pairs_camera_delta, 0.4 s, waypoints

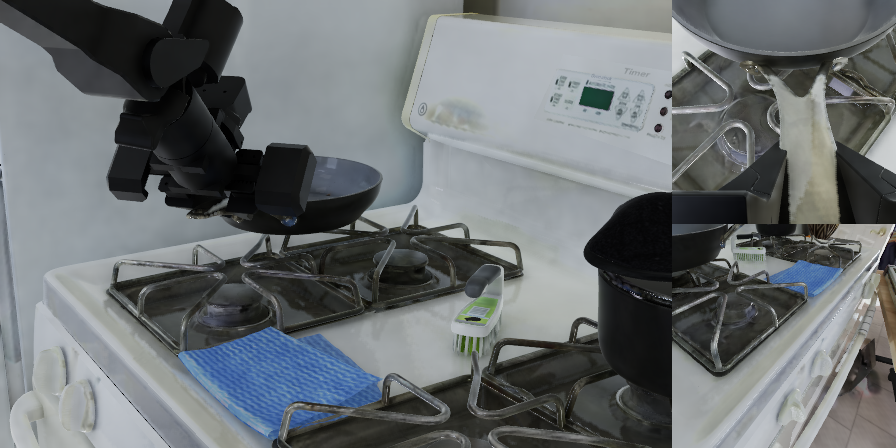R -97 -14 903, 22 44 87, 95 9 -29, 15. Camera 387, 0 -96 -30

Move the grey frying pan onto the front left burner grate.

position x=-70 y=+31 z=-45 rotation rx=+1.3 ry=+5.6 rz=+1.2 grip=-15
